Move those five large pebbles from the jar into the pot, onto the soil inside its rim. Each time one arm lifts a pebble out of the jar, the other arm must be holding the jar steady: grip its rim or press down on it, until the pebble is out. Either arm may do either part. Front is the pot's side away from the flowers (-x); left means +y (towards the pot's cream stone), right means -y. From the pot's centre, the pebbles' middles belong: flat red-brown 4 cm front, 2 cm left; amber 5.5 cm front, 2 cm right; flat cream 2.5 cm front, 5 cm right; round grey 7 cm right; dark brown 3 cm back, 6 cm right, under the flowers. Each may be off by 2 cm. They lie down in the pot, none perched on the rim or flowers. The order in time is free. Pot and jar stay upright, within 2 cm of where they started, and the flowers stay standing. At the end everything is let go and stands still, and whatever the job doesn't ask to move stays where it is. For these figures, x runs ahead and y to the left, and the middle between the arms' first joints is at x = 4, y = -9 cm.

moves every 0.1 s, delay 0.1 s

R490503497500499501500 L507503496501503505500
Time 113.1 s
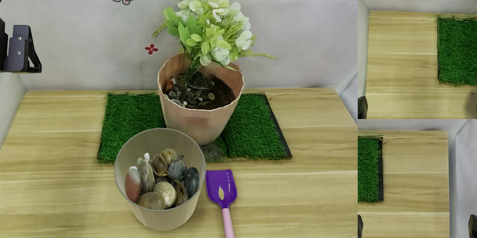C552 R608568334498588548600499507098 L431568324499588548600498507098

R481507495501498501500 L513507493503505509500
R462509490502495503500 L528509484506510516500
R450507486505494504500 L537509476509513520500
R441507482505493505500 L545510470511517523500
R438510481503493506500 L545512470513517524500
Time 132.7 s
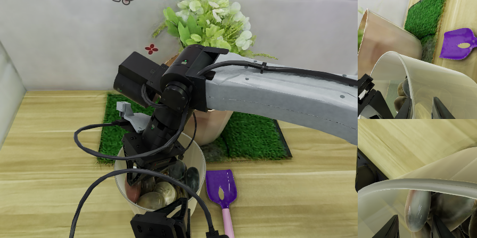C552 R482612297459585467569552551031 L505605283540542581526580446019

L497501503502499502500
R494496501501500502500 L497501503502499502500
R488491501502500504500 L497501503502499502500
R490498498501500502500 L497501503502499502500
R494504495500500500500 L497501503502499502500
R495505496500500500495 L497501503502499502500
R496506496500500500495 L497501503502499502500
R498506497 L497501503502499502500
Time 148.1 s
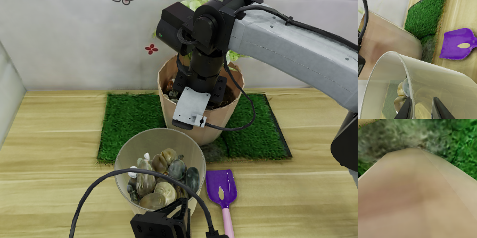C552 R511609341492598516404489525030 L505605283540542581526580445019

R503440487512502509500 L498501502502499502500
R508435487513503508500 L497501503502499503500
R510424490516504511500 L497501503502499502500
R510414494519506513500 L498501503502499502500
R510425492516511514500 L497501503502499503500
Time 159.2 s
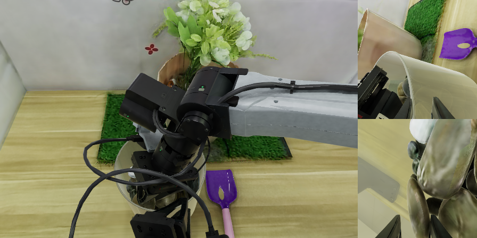C552 R487612288461588473581547535028 L505605283540542581526580445018

L497501503502499503500
L497501503502499503500
R501502500 L498501503502499502500
R501502500 L498501503502499502500
R501502500 L497501503502499503500
R501502500 L497501503502499503500
R501502500 L498501503502499503500
R501502500 L498501502502499502500
R501508499 L497501503502499503500
R501515499500500498500 L498501503502499503500
R499516499500500499500 L498501503502499502500
R497515499 L498501503502499502500
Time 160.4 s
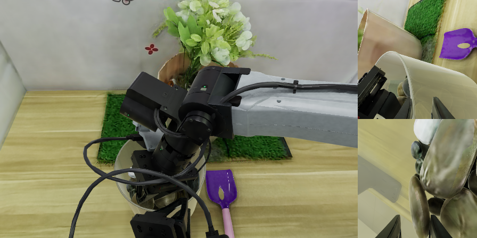C552 R487612288460587473581548535028 L505605283540542581526580445018

R498513498 L497501503502499503500
R499513498 L497501503502499503500
R499513499 L497501503502499503500
R499513499 L498501502502499502500
R499512499 L498501502502499502500
R500512499 L498501503502499502500
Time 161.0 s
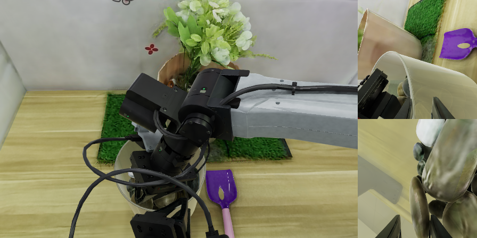C552 R486612288459587474580549535028 L505605283540542581526580445018

R501512499 L497501503502499503500
R501512500 L497501503502499503500
R502510500 L497501503502499503500
R501506500 L498501502502499502500
L498501502502499502500
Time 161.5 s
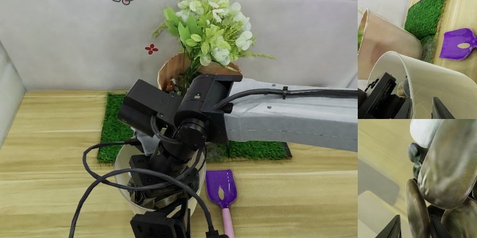C552 R486615287461588473581547535028 L505605283540542581526580445018

L498501503502499502500
L497501503502499503500
R500500501501500500494 L497501503502499503500
R500500501501500500494 L498501503502499503500
R500500501500500500489 L498501502502499502500
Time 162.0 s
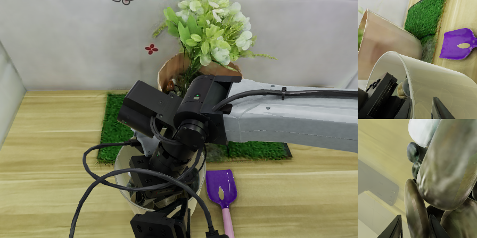C552 R486615287461588473581547535023 L505605283540542581526580445018

R500499500500500500489 L498501502502499503500
R500499500500500501490 L497501503502499503500
R500499500500500501491 L498501502502499502500
R500499500500500500494 L498501502502499502500
R500499500500500500494 L498501503502499502500
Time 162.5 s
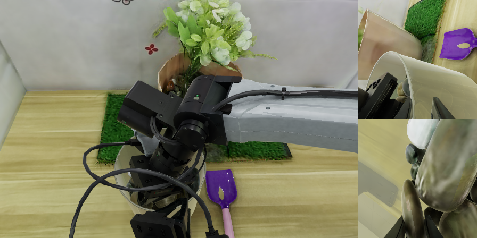C552 R486616288461588473581547535018 L505605283540542581526580445018

R500499500500500501504 L498501503502499502500
L497501503502499503500
L497501503502499503500
L498501503502499503500
L498501503502499502500
L498501502502499503500
L497501503502499503500
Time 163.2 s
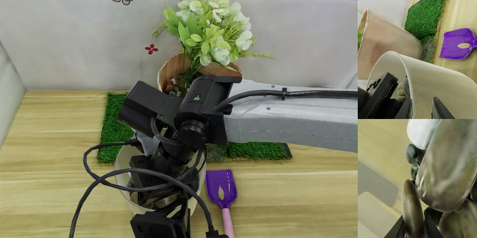C552 R486616288461588474581547535018 L505605283540542581526580445018

L498501503502499502500
L498501502502499502500
L497501503502499503500
L497501503502499503500
L498501502502499502500
L498501502502499502500
R502480504501500503500 L498501503502499502500
R504461509502500506500 L498501503502499503500
R507448509502499506500 L497501503502499503500
R508437510503498507500 L497501503502499503500
R510432524517495508500 L498501502502499503500
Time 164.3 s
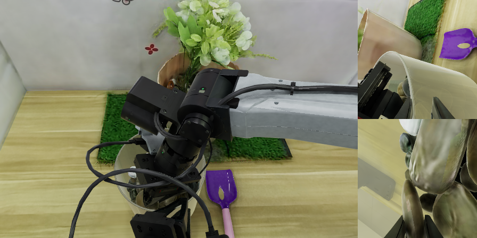C552 R489612287464589472583545535018 L505605283540542581526580445018

R516432536529491507500 L498501503502499502500
R523433546540488506500 L498501502502499502500
R528433553546487504500 L497501503502499503500
R534435557547486500500 L498501503502499503500
R538436558548486496500 L498501502502499502500
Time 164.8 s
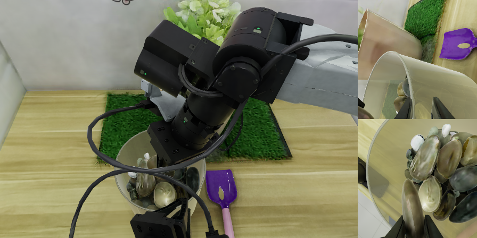C552 R498591299463593499574530560018 L505605283540542581526580445018

R537450564545485488500 L498501503502499503500
R537463568542486480500 L498501503502499503500
R533475569535489477500 L497501503502499503500
R528487567529491474500 L497501503502499503500
R523496558523494475500 L498501502502499502500
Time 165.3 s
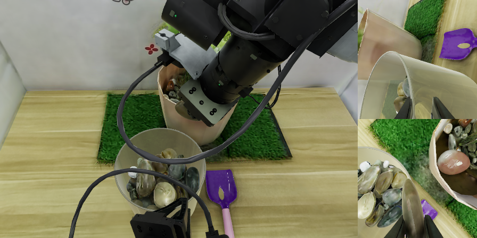C552 R510581320479592534563486576018 L505605283540542581526580445018

R519497551520495478500 L498501502502499502500
R516494539516497483500 L498501503502499503500
R514492532513498486500 L497501503502499503500
R510490523510499491500 L497501503502499503500
R508489517508500495500 L498501502502499502500
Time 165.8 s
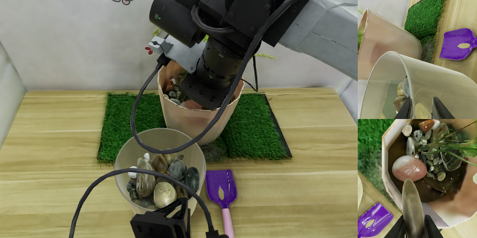C552 R514584331495589545553464577018 L505605283540542581526580445018

R507489513506501497500 L498501502502499502500
R506489512505502498500 L498501503502499502500
R506489511505502498500 L498501503502499503500
R505490511505502499500 L497501503502499503500
R505493509504502499500 L497501503502499503500
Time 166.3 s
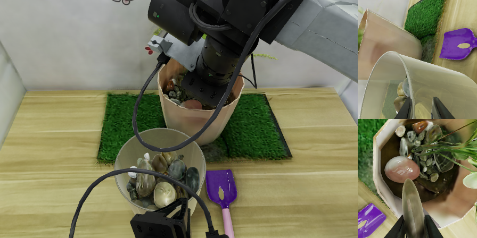C552 R515582333497587549552460576018 L505605283540542581526580445018

R503495506503501499500 L498501502502499503500
R501497503 L498501503502499502500
L498501502502499502500
L497501503502499503500
L498501503502499503500
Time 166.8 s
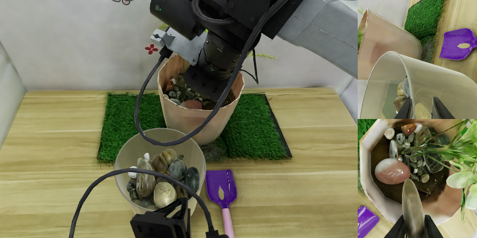C552 R515581335499586551552457574018 L505605283540542581526580445018

L498501503502499502500
L498501503502499502500
R503515500496503498500 L497501503502499503500
R505530500492505496500 L497501503502499503500
R508539504489508494500 L498501503502499503500
R509546506488509493500 L498501502502499502500
R507541506489507493500 L497501503502499503500
R506534505491504494500 L497501503502499503500
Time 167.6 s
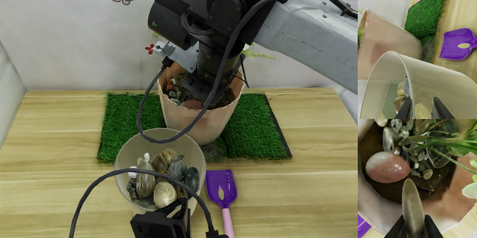C552 R518590338508589545554458573018 L505605283540542581526580445018

R505526505492502496500 L498501503502499502500
R503520506494501498500 L498501502502499502500
R503518505494500497500 L497501503502499503500
R503518504494500496500 L497501503502499503500
R502518503495500496500 L498501503502499503500
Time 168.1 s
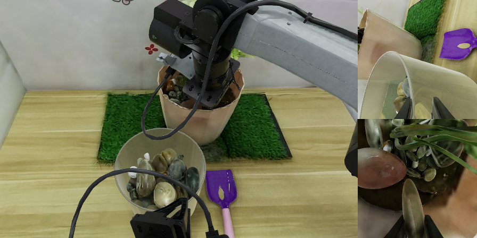C552 R520599341516591539553459574018 L505605283540542581526580445018

R502516504496500497500 L498501502502499502500
R503512503496500497500 L498501502502499502500
R503512504497500497500 L497501503502499503500
R501509502498500498500 L497501503502499503500
R500505500 L498501503502499502500
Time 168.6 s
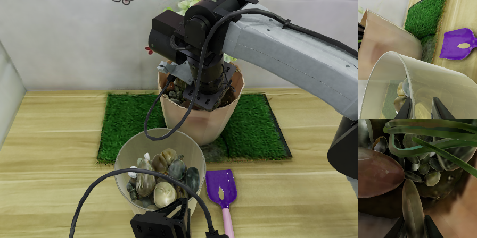C552 R522604343521591535551459575018 L505605283540542581526580445018

L498501503502499502500
L497501503502499503500
R500501499499499500514 L497501503502499503500
R500501500499499500510 L498501503502499503500
R500501499499500500505 L498501503502499502500
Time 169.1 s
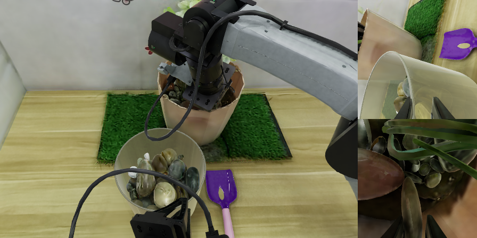C552 R522604344522591535551458575028 L505605283540542581526580445018

R498503496 L498501503502499503500
R498503497 L497501503502499503500
R498503497 L498501503502499503500
R498503497 L498501503502499503500
R498503497 L497501503502499503500
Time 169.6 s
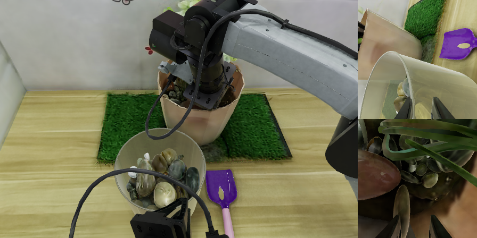C552 R522604344522591535551459575028 L505605283540542581526580445018

R498503497 L497501503502499503500
R499502498 L498501502502499502500
R499502499 L498501502502499502500
R499502499 L498501503502499503500
R499502500 L497501503502499503500
L498501503502499503500
L498501502502499502500
L498501503502499503500
L497501503502499503500
L498501502502499503500
L498501502502499502500
R498491493502500503500 L498501502502499502500
R496482487504500505500 L498501503502499502500
R497481490504500505500 L498501503502499502500
R496481493504499505500 L497501503502499503500
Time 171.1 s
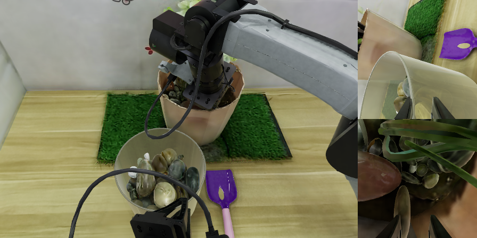C552 R522604344521591535553459574027 L505605283540542581526580445018

R496481493503498505500 L497501503502499503500
R497482493503498504500 L498501503502499503500
R497482493503498504500 L498501502502499502500
R497481493503498504500 L498501503502499503500
R497482493503498504500 L497501503502499503500
R497481493503498505500 L497501503502499503500
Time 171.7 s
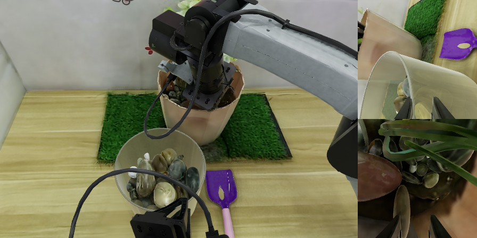C552 R521604344521591535553459574027 L505605283540542581526580445018

R498483494503498504500 L498501502502499502500
R501487498503499502500 L498501502502499502500
R504495503 L498501503502499503500
R504501505 L497501503502499503500
R504502505 L498501503502499503500
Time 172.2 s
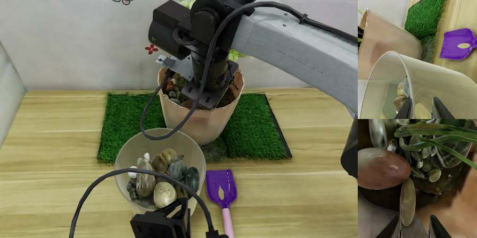C552 R520600341515592537554461575027 L505605283540542581526580445018

R503500505 L498501502502499502500
R503500504 L498501503502499503500
R502500503 L497501503502499503500
R501500502 L498501503502499503500
L498501502502499503500
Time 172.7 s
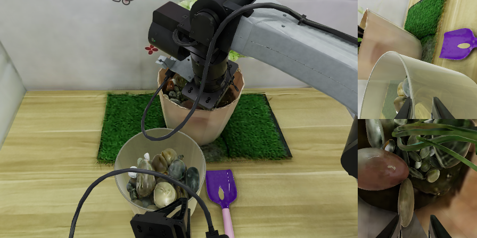C552 R520600341516591538553460574027 L505605283540542581526580445018

L498501503502499503500
L498501502502499502500
R500501500499500500494 L498501502502499502500
R500501500499500500494 L498501503502499503500
R500501500500500500489 L498501503502499503500
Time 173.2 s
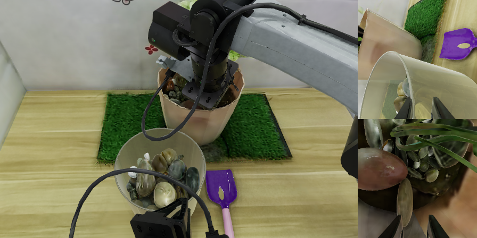C552 R520600341516591538553460574023 L505605283540542581526580445018

R500501500500500500489 L498501503502499503500
R500501500499500500491 L497501503502499503500
R500501500499500500493 L497501503502499503500
R500501500500500500495 L498501502502499503500
L498501502502499502500
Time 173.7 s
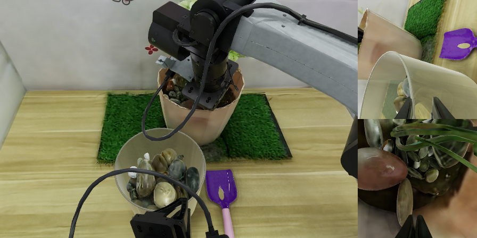C552 R520600341516591538553460574003 L505605283540542581526580445018

L498501502502499502500
L498501503502499502500
L498501503502499502500
R502502502498497500500 L497501503502499503500
R505502504496495500500 L497501503502499503500
R506502504495493500500 L497501503502499503500
R505500503496492500500 L498501502502499502500
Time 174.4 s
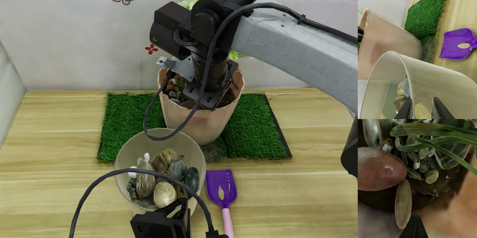C552 R521600343516592537551460576000 L505605283540542581526580445018

R502498499496491500500 L498501502502499502500
R501495498497491500500 L498501503502499503500
R501494498497492501500 L497501503502499503500
R503494499498492501500 L498501503502499503500
R503494499498492502500 L498501503502499503500
